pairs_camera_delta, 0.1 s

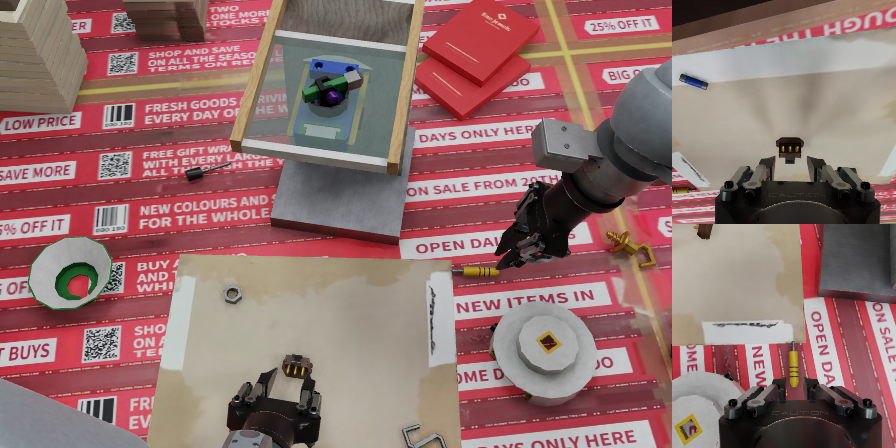R 203 42 901, -33 47 82, 5 -86 51, 19. L -51 172 828, 11 -23 97, -99 -13 8, 36. Camera 840, 0 -51 -86

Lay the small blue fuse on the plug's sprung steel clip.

R: position x=+0 y=+0 z=+0 rotation rx=+0.1 ry=+0.0 rz=+0.0 grip=-1 | L: position x=+2 y=+0 z=-2 rotation rx=-0.2 ry=+0.2 rz=+0.3 grip=+1
